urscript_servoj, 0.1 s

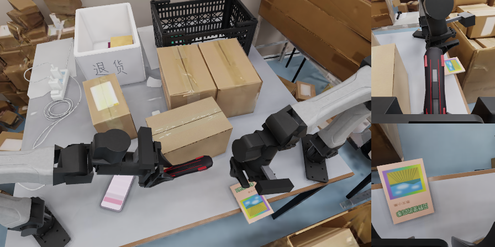R joints 30 91 67 -51 -11 -80, -18 -157 98, -22 23 -95, 9 97 22, 57. L joints -33 79 54 -1 6 5, 1 68 188, -7 -90 -44, -99 10 -4, 32. Camera -248 83 766, 56 -14 -81, -25 -97 0
servoj([0.5310, 1.5933, 1.1627, -0.8870, -0.1962, -1.3996]) # right
rq_move(58) # right
servoj([-0.5712, 1.3771, 0.9404, -0.0141, 0.1085, 0.0922]) # left
rq_move(144) # left

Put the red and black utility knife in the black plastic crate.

servoj([0.4639, 1.4850, 1.1184, -0.8277, -0.2023, -1.3432]) # right
rq_move(56) # right
servoj([-0.5536, 1.3644, 0.9508, 0.1010, 0.1379, 0.0678]) # left
rq_move(204) # left
